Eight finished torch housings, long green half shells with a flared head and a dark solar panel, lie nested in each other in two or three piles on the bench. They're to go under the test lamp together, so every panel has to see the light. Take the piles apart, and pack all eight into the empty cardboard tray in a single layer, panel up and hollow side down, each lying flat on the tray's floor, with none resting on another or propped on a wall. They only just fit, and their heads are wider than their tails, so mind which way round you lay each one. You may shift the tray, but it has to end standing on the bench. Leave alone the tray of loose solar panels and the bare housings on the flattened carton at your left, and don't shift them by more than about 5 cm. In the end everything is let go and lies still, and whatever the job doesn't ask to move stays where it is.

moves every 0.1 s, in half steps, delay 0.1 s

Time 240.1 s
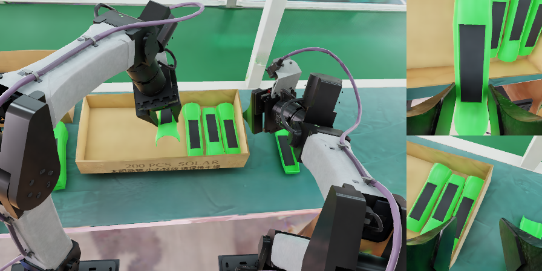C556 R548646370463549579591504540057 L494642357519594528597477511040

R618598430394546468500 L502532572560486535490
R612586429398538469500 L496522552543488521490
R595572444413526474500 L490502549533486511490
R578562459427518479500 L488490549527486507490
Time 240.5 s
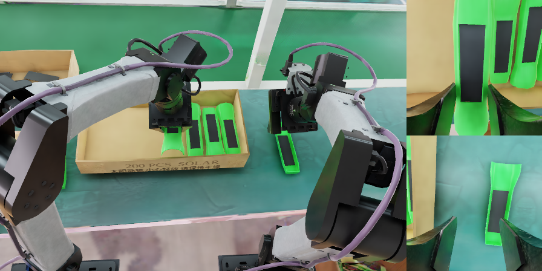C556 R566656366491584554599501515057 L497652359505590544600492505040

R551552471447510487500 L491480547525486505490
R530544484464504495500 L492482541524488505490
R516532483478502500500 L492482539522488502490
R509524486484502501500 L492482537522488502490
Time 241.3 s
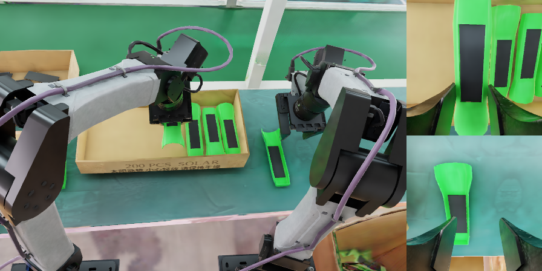C556 R574662365501594533599496510057 L496651365501585553599493509040

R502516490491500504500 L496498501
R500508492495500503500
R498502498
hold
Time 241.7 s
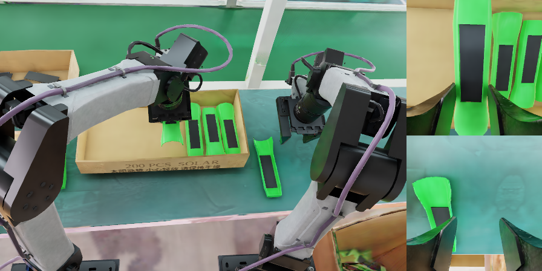C556 R575664363500596529600497509057 L495650365499583555599494511040

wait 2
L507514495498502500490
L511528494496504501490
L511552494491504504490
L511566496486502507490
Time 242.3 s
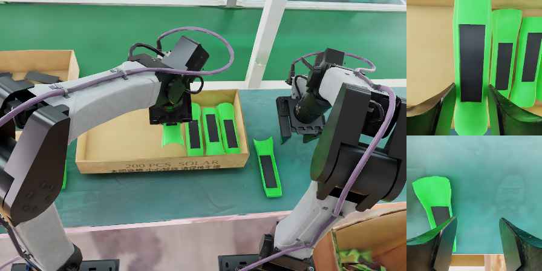C556 R575664363500596529600497509057 L496651365499584555599494510040

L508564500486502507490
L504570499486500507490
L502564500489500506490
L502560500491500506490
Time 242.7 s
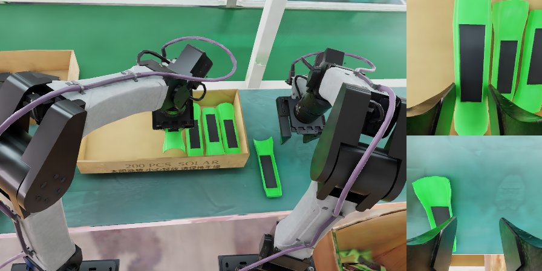C556 R575664363500596529600497509057 L497657364498585552600497509040

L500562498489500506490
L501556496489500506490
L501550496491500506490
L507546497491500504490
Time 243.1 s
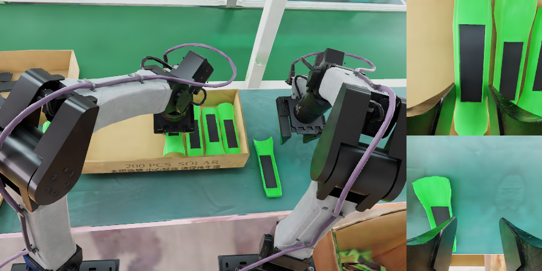C556 R575664363500596529600497509057 L497662365496587550600499509040

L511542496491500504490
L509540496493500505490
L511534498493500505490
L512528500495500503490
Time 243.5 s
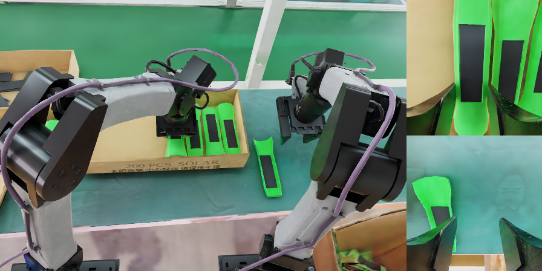C556 R575664363500596529600497509057 L499664364496587549600499509040

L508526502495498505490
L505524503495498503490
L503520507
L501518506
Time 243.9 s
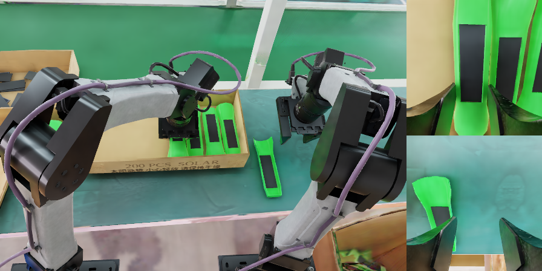C556 R575664363500596529600497509057 L500665363496587548600500509040

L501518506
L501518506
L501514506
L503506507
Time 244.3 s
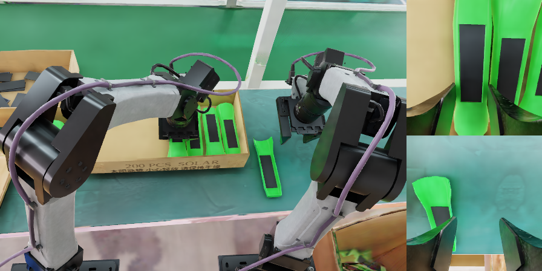C556 R575664363500596529600497509057 L500667363495588547600501509040

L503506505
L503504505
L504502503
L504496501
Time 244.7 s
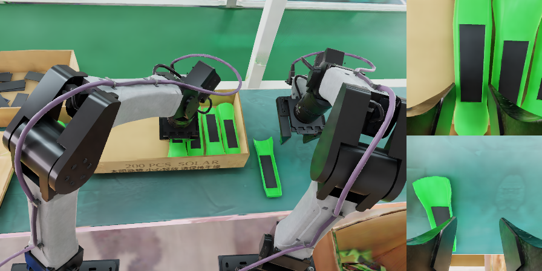C556 R575664363500596529600498509057 L500668364494588546600502509040

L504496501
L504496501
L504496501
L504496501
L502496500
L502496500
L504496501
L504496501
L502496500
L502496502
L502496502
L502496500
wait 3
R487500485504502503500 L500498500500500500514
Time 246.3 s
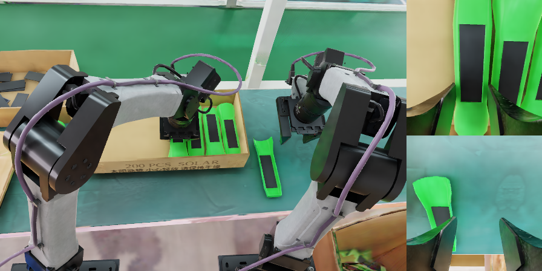C556 R575664363500596529600498509057 L500668364494588547600502509040

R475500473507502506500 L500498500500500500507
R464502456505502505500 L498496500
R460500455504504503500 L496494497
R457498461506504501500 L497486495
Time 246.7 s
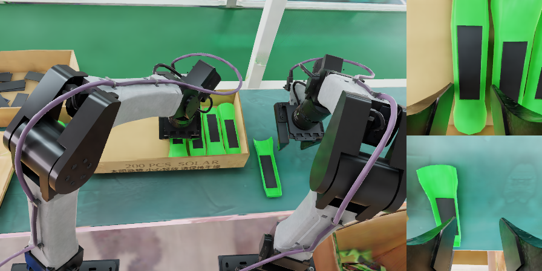C556 R572664358498596528600500509057 L501668364495588547600501509047

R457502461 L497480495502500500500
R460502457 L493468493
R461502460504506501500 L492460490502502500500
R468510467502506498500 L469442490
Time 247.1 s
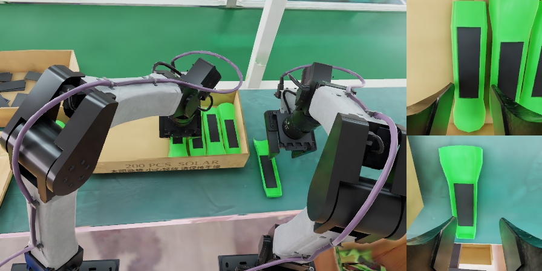C556 R565664351496596529599501510057 L501666365496587548600499509047

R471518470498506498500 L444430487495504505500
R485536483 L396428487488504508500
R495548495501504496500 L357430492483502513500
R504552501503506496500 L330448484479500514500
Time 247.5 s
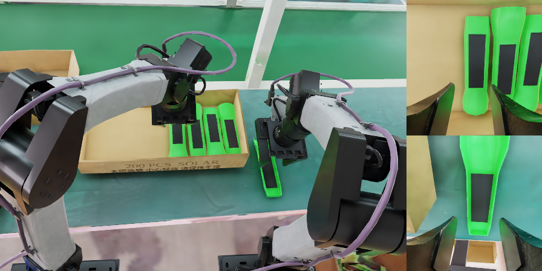C556 R559667346494596527599503511057 L495653367499586551599495509047

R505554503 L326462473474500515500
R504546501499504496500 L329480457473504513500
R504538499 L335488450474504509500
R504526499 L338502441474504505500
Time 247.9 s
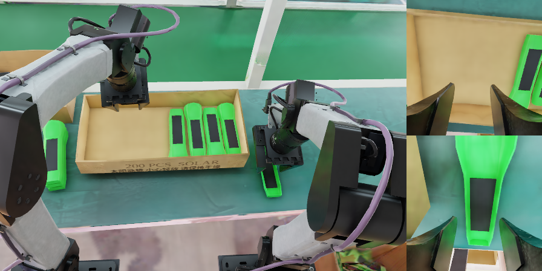C556 R559672346494596526599503511057 L467645369493588546599499517047

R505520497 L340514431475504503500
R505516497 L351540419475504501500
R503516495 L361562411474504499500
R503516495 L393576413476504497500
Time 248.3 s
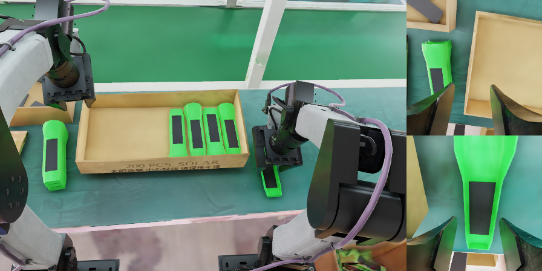C556 R559673347494596527599503511057 L439644364489590542597501524047

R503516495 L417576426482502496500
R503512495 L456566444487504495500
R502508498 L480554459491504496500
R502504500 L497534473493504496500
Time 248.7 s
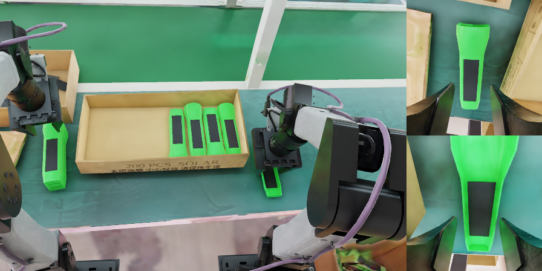C556 R559675346496596527600502510057 L425653354489594533596501527047

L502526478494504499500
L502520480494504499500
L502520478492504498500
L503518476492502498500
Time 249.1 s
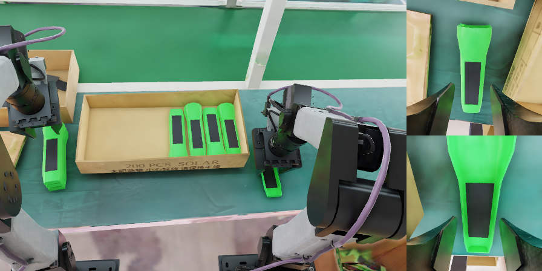C556 R560675346497596527600501509057 L425655354490593534596501526047

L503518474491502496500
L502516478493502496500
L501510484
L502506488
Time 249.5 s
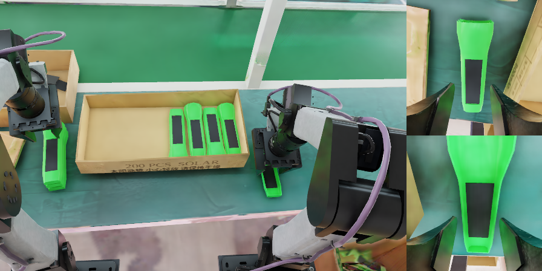C556 R560675346497596527600501509057 L425657352491594532597501525047

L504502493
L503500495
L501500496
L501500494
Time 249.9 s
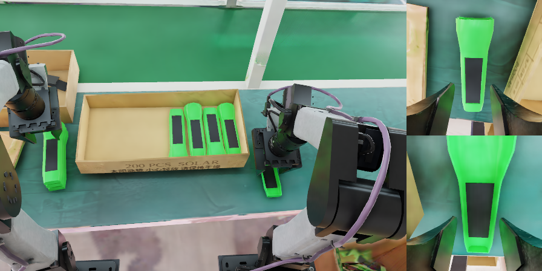C556 R560675346497596527600501509057 L425657352491594532597501525047

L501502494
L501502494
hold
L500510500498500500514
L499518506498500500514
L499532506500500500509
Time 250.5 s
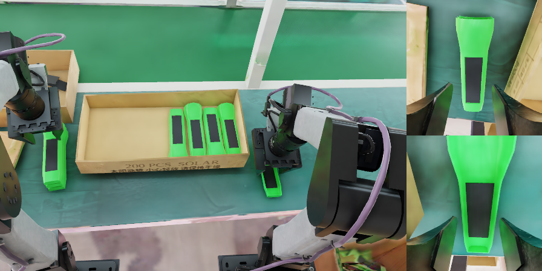C556 R560675346497596527600501509057 L425657351491594532597501525056

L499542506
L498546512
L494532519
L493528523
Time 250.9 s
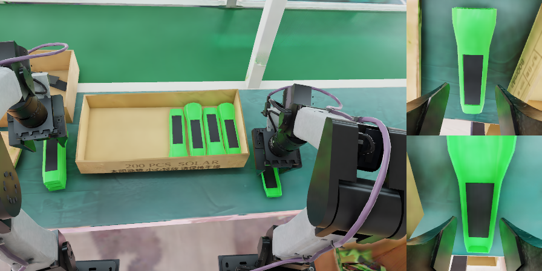C556 R560675346497596527600501509057 L426661349492595529597500525060

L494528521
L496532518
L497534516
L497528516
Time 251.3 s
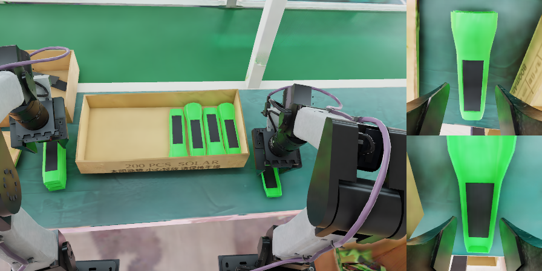C556 R560675346497596527600501509057 L425664349492595530597500525060

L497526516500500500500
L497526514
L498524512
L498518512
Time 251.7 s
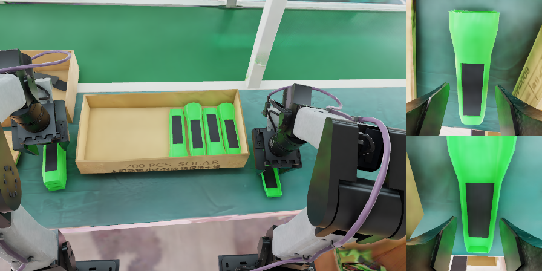C556 R560675346497596527600501509057 L425666349492595530597500525060

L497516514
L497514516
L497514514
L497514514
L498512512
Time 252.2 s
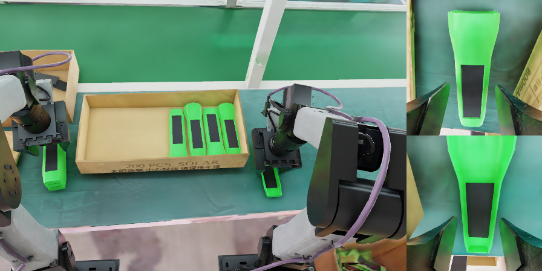C556 R560675346497596527600501509057 L425667350492595530597500525060

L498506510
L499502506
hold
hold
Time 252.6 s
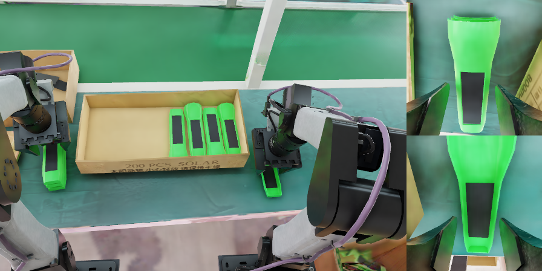C556 R560675346497596527600501509057 L425668351492595530597500525060

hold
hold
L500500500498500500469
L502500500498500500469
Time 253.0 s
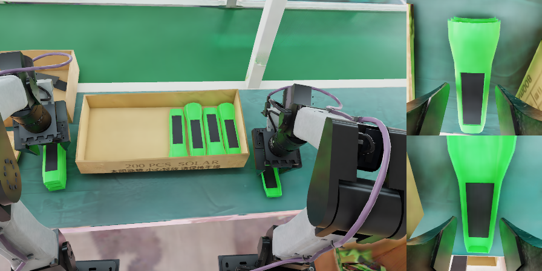C556 R560675346497596527600501509057 L425668351492595530597500525054

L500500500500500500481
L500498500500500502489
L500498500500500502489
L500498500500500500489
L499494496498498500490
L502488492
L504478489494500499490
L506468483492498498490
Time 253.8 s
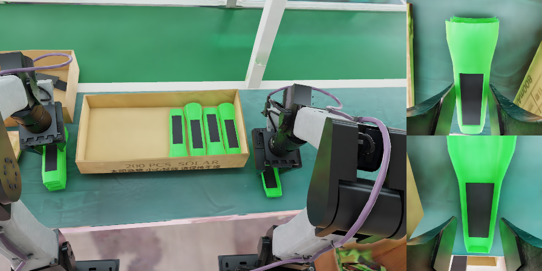C556 R560675346497596527600501509057 L425668351492595530597500525040

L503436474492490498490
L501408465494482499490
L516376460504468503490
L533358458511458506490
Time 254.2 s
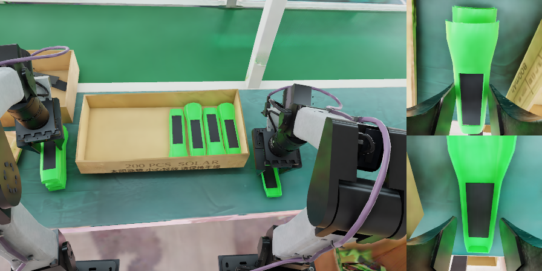C556 R560675346497596527600501509057 L426661349493596527596499528040

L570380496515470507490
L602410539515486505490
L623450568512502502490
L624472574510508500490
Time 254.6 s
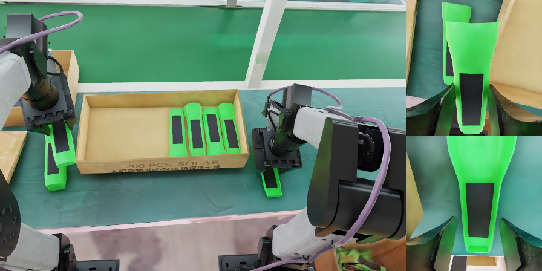C556 R560675346497596527600501509057 L439644352489593536594498535040

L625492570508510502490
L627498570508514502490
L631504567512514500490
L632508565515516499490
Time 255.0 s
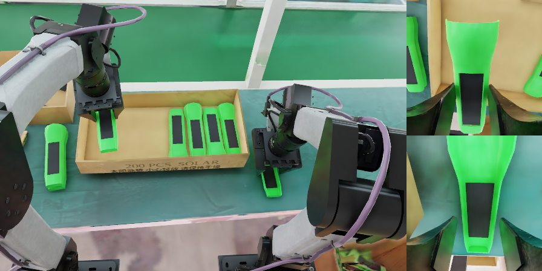C556 R560675346497596527600501509057 L462645361495593537597497522040

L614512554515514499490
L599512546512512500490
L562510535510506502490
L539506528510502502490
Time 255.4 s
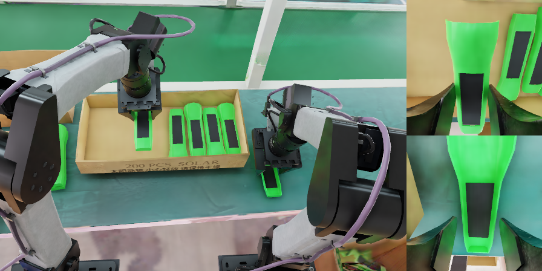C556 R560675346497596527600501509057 L481650366500593537599496510040

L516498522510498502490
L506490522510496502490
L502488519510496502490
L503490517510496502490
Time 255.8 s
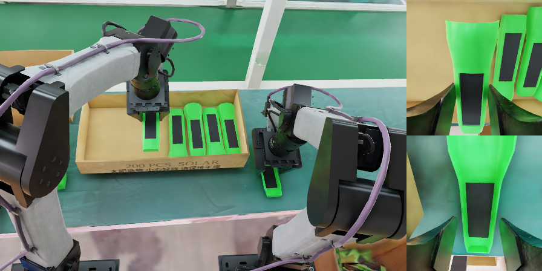C556 R560675346497596527600501509057 L484652367500593537600496509040

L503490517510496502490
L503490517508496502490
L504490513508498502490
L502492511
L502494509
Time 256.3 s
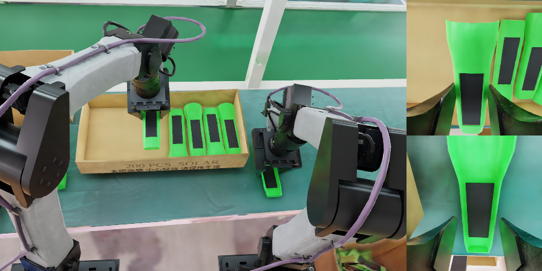C556 R560675346497596527600501509057 L484651368499592540599497510040

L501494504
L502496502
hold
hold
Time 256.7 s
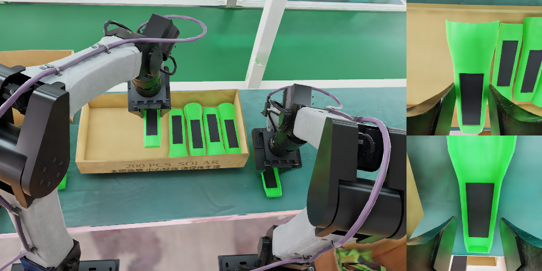C556 R560675346497596527600501509057 L484651369499591541599497510040

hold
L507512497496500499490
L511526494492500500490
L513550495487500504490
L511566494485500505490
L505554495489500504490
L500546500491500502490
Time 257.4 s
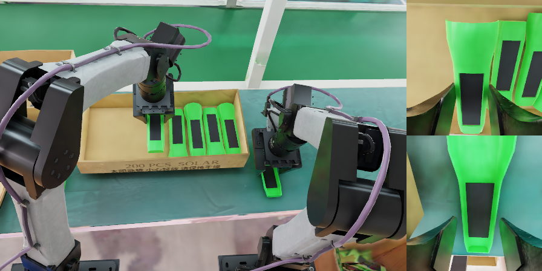C556 R560675346497596527600501509057 L486657369497593536600499510040

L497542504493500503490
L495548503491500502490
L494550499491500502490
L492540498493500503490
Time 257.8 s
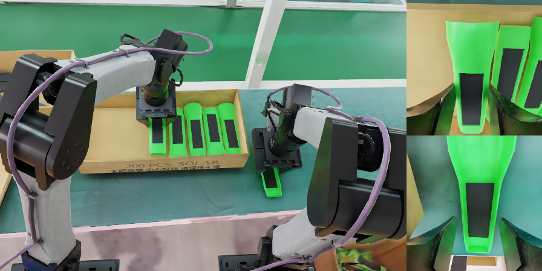C556 R560675346497596527600501509057 L487662370497594535600500510040

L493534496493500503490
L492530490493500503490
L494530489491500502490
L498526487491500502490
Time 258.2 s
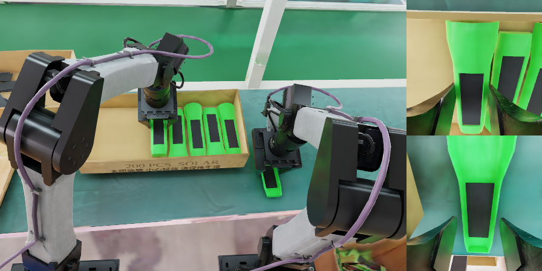C556 R560675346497596527600501509057 L487665371497594535600500510040

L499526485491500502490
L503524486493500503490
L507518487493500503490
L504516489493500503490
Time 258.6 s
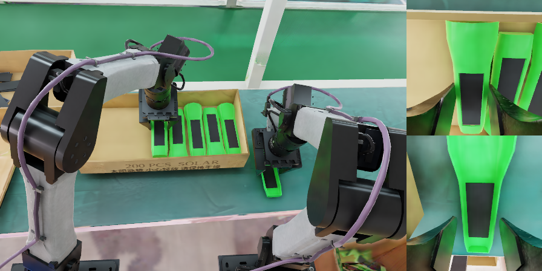C556 R560675346497596527600501509057 L488666371496594534600500510040

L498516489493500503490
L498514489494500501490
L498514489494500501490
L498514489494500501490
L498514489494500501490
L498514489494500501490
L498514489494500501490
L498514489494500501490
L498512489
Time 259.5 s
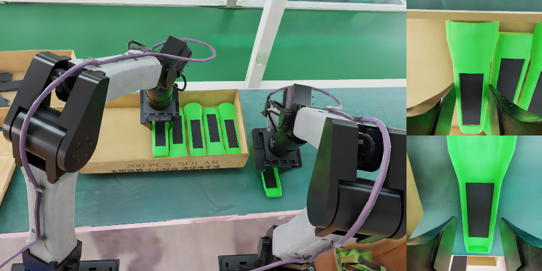C556 R560675346497596527600501509057 L488667371495594533599501510040

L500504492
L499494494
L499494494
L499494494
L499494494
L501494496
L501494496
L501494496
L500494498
